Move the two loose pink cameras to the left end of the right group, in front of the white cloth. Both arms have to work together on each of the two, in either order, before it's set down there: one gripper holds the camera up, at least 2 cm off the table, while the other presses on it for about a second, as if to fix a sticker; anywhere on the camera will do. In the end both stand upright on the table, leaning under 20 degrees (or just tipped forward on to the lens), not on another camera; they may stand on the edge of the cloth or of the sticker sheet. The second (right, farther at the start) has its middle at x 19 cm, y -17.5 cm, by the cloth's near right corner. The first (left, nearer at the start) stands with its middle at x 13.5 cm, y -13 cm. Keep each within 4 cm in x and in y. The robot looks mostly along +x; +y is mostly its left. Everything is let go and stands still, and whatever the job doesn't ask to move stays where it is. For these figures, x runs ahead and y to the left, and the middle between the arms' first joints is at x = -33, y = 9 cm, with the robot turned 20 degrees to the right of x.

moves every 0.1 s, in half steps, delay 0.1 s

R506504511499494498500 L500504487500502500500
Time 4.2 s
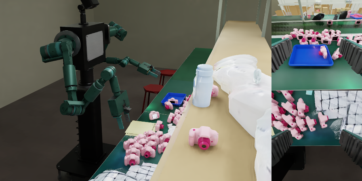C520 R485673582522597494465502406080e421650584 L549669802587536467464502407080e418648853

R509508520497488499500 L502502470500506500500
R524516542497478499500 L502510442500514500491
R537522561497466497500 L500518415500520500491
R547528581495456493500 L500522396501522502486
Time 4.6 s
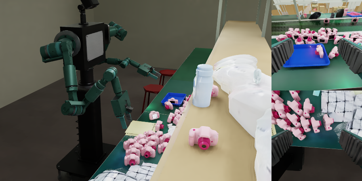C520 R490677590526597496480501402080e422651587 L549673792584538460456502410073e423651853

R554534595495450491500 L500526385501526502489
R556538601493448494500 L501524380500526500486e579532501
R558538600493448492500 L501526380501526502489
R558536600495448491500e521496518 L502526380503528501486
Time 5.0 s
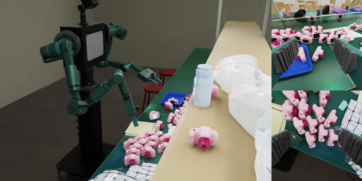C520 R503684612533594503518496402080e425652593 L548681768574541446440502420055e437657851

R558536600493448494500e527492520 L501524380502528499490
R558536600493448492500 L501524380500526500487e580524464
R556538601495448491500 L501526380501526502489
R558536598495448491500 L499526381501526502486
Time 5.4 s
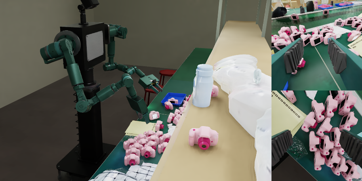C520 R516692634536592512554490417080e431651600 L547689743560543433425501433037e455662846

R558536598493450492500 L501522382502526499489
R558536598493450492500 L501524380502526499486
R558534598495448491500 L501524380501526502489
R551530586495456493500 L501522380501528502487
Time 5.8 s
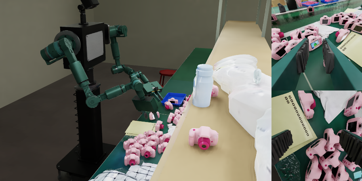C520 R530701658536591523583481447080e441646610 L547698715543546423413500451017e477663834

R539528571494464496500 L501522380500528500490
R526516548497474497500 L501518393500524500492
R516508526499486498500 L500514406500520500495
R505506509498494501500 L503504433500514500494
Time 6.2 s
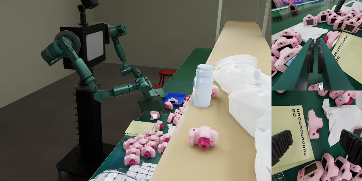C520 R536704667534590527590478461080e447643616 L546704695530547417406499466002e492660823

L503502461500508500500
L501496480
R497502497 L501492491
R499502496 L500494494
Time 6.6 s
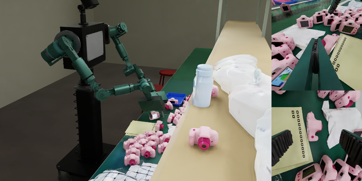C520 R536704668534590527590478462080e448642617 L547704692528547416405499468000e497658819

L500494494
L499494496
L499494496
L501496497
hold
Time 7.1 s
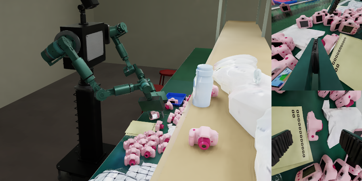C520 R536704668534590527590478462080e448642617 L547704691528547416405499468000e497658818

hold
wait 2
R501512502
R504522505
R509540512500498500491
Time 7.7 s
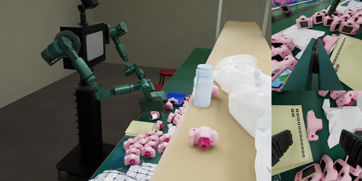C520 R536706668533590527590478462080e448642618 L547704691527547416405499468000e497658818

R514556514500496500491
R516558515500498500495
R519554516
R516538515
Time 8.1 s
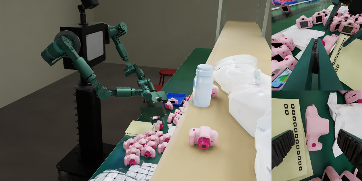C520 R539719671533591527591478464072e450640623 L547704691527547416405499468000e497658818

R510522511
R507514506
R506512504
R503506503500500500460
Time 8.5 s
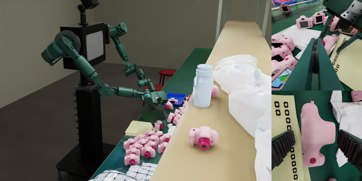C520 R541723672533591527591478464071e452638627 L547704691527547416405499468000e497658818

R501500502500500500460
R502498499500500500460
R500500500500500500460
R500500500500500500460
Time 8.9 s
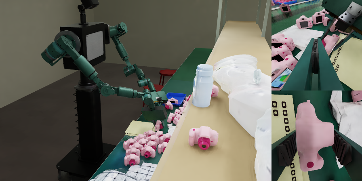C520 R541723672533591527591478464051e453637628 L547704691527547416405499468000e497658818

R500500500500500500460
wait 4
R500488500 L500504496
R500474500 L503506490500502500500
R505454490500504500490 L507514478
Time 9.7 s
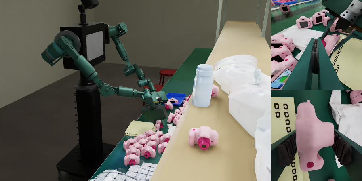C520 R542719672533590527591478464051e453637626 L547705689527547416405499469000e499657816

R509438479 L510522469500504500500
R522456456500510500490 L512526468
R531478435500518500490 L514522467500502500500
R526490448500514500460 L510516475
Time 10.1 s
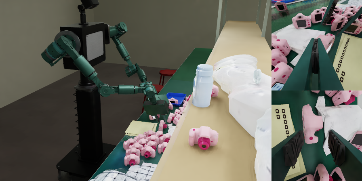C520 R546711663535590524587478456024e454636622 L549710683525547415404499471000e502654810

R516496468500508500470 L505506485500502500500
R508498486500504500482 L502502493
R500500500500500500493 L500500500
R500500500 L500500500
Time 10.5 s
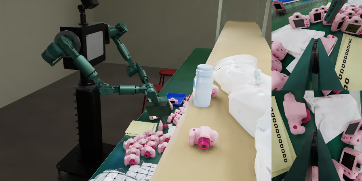C520 R548711660536591523586478454000e454636620 L549711681524547415404499472000e504653807

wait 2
R497492503502500499514 L499492509
R493484505501498497509 L495484517500502500500
R485468510503492497527 L493472533500504500500
R476454515507486495522 L492462548500504500500
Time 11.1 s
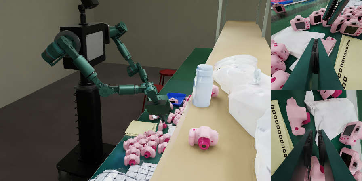C520 R546706661537589526587477456017e452638618 L549706684523547415403500474000e505653812

R468474518508484493540 L496470540
R463500522507482491540 L497482527500502500500
R471512515506486493540 L498492511
R482514509505492496528
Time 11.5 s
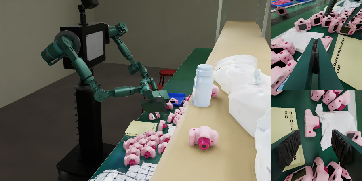C520 R540704665538586535590475465062e447642614 L549702691522547414403500475000e507652820

R491508503502496499517
R498504501500500500506
hold
hold
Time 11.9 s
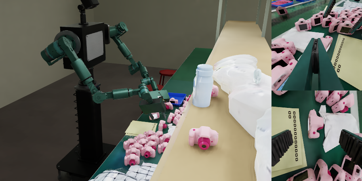C520 R539705666538585537590474466079e445644613 L549702691522547414403500475000e508652820

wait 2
R504512505
R508524510
R518544521502502499491
R526562529502502499491
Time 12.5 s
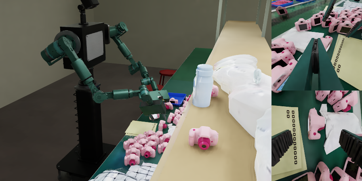C520 R541711668538585537590474466075e447643617 L548702691522547414403500475000e508652820

R524558530
R525550527
R518532519
R510514511
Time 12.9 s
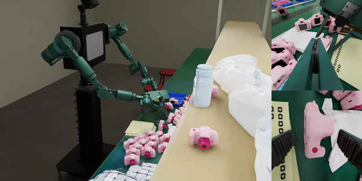C520 R545722673538585537590474466071e451639625 L548702691522547414403500475000e508652820

R507510506
R503508503
R503504503
R503504503
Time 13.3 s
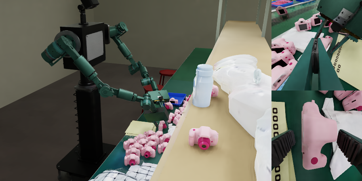C520 R546724674538585537590474466071e453637627 L548702691522547414403500475000e508652820

R503502501500500500460
R501500502500500500460
R500498500500500500460
R500498500500500500460
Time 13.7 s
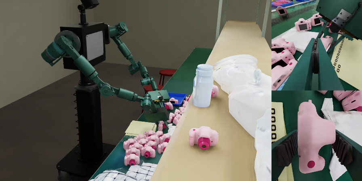C520 R547724674539585537590474466052e454636628 L548702691522547414403500475000e508652820

R502500499500500500460
R500500500500500500460
hold
hold
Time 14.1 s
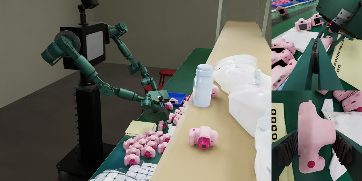C520 R547723674539585537590474466052e454637628 L548702691522547414403500475000e508652820

hold
hold
R500488500 L500504496
R500474500 L503508490
R502454489500504500490 L505516479500498500500
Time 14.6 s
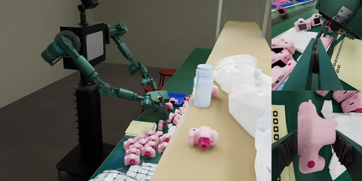C520 R547721674539585537590474465051e452638626 L548703690521547414403499475000e507652818

R502438476500506500490 L506526470
R503456450499512498490 L504528464500498500500
R506480425498520501490 L508526465500496500500
R502494442498514501490 L504518475
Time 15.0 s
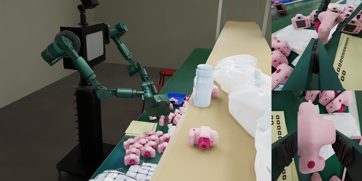C520 R547712664542585533586474457051e450640620 L549709683523547415404499473000e505652811

R502496465498508501490 L501510485
R502498482 L502506493
R500500496
hold
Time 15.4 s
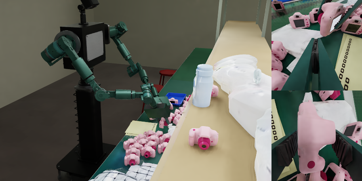C520 R548711660543585530585474454052e449641616 L550711681524547415404499473000e505652806

hold
L501502485
L502504470
L498504460
L496506455e486488444
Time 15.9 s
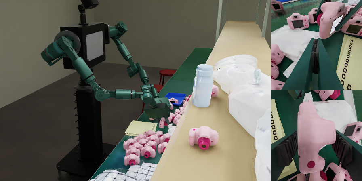C520 R548711660543585530585474454051e449641616 L550712676524547415404499473000e504651801

L494502466
L490498478
L493500486
L493498486
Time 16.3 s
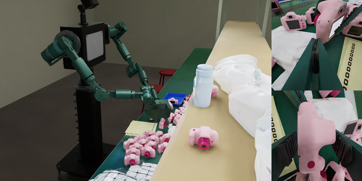C520 R548712658542586529585474454051e449641616 L549714672524548416404499472000e502649794

L495498491
R501498504 L496498495
R502498506 L497496497
R500496506 L497496497
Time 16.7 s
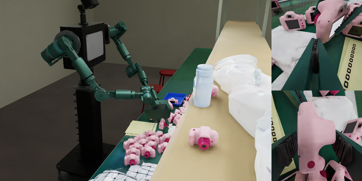C520 R547712658542586529585474454051e449641616 L549714672524549416404499472000e502649793

R502496506 L499496496
R502496506 L499496496
R502496506 L497496497
R502498506 L496496495
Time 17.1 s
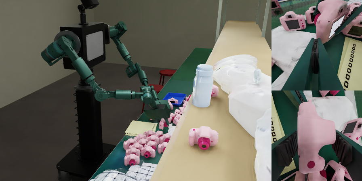C520 R547712658542586529585474454051e449641616 L549714672524549416404499472000e502649793

R500496506 L497496497
R501496504 L497496497
R502496506 L498496494
R502496506 L499496496
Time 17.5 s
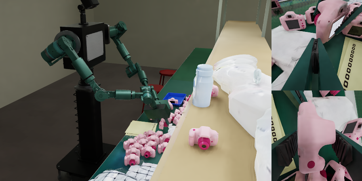C520 R547712658542586529585474454051e449641616 L549714671524549416404499472000e502649793

R502498506 L497496497
R500496506 L497498497
R501496504 L497498497
R502498506 L497496497
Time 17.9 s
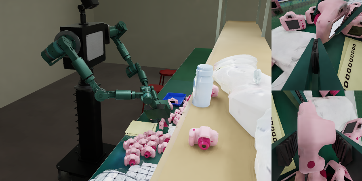C520 R547712658542586529585474454051e449641616 L549714671524548416404499472000e502649793

R502498506 L497496497
R502496506 L499496496
R502496506 L498496494
R502496506 L498492507e492510514
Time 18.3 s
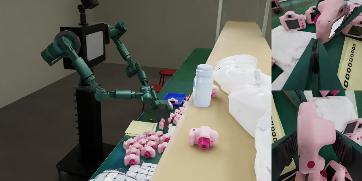C520 R547712658542586529585474454051e449641616 L549714672524549416404499472000e502650795

R502496506 L501490521e492518531
R504504500501508497490 L503484548501506497514
R506512493501516497490 L503478571504514494507
R512526485499526496490 L498480575510530492511e628432593
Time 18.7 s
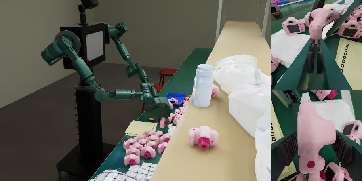C520 R549712659545585528582474449051e448642618 L549708679520547414402502478008e509647803

R516540481498536494490 L495478568515544488509e677360558
R509524490499520496490 L506488551513530489505e619392527
R501526497497506499490 L503490550512532487513e599376496
R501520497 L502490535509524490513
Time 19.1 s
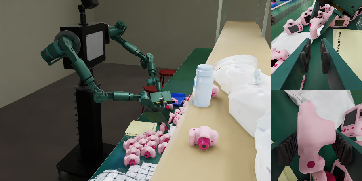C520 R551719656551584519571471436051e446644621 L546705690500555416401511508026e533624810

R502524499 L507486547512526491505
R502522499 L499478556514546486512
R500512500 L501484566517552483512
R500508500 L498488563515552482518e516418456
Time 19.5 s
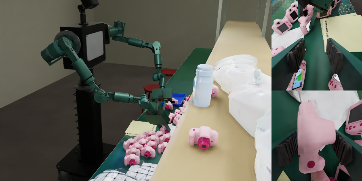C520 R551723656551584518571471436051e446644622 L546701700483563424408517535040e543604803

R500504500 L491498561515552482513e504448464
R500502500500500500515 L489504562515552484518
R500502500500500500515 L490514565518550485512
R500500500500500500512 L492512558516548486515
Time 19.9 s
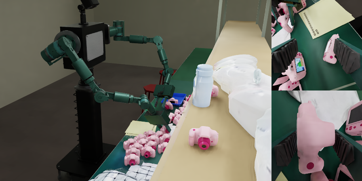C520 R551723656551584518571471436065e446644623 L542704715464574443431520570066e543593794

R502500499 L490512555514544486511
L492508537509530490508
L498504522506518493500
L499502509503508497500
